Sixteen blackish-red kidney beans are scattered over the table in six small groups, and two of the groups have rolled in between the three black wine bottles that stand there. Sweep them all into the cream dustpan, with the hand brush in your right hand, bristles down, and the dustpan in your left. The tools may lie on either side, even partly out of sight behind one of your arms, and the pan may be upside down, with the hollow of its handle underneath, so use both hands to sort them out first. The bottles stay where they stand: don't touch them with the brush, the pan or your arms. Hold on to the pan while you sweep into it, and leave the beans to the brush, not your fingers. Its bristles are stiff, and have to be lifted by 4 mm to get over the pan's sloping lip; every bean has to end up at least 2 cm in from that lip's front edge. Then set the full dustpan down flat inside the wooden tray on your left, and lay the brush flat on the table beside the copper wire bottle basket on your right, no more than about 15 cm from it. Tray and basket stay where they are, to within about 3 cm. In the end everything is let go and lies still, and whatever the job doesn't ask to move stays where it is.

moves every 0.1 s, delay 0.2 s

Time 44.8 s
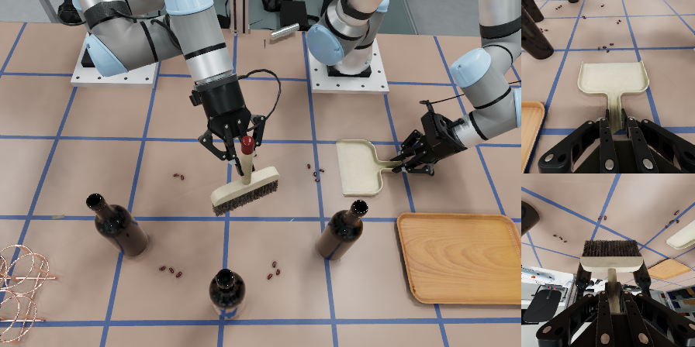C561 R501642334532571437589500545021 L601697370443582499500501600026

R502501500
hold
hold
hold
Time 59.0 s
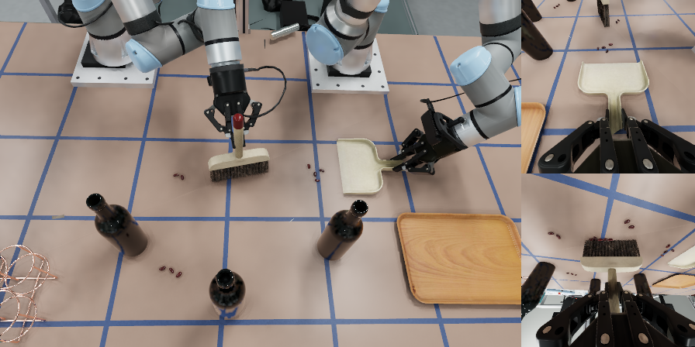C561 R494664365516571431598500522020 L601695371445583500501500600026

R498495514 L500499500
R499489506
R500486500
R498489492500503501490
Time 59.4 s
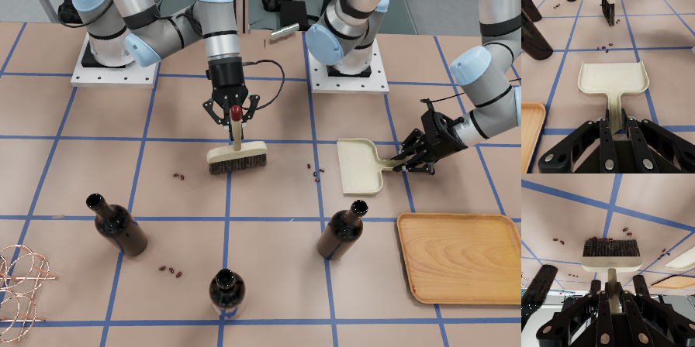C561 R493664369516571431598500522020 L601695371445583500501500600026

R496492486500505501490
R494495481500508501490
R492497479500509500490
R491499477500510500490
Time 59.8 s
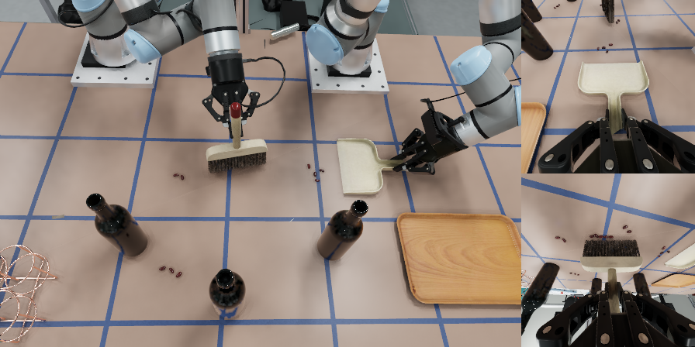C561 R493661367514571431598500519020 L601695371445583500501500600026

R490500477500510500490
R492501481500508500490
R492501481500509500490
R492501481500509500490 L500501500
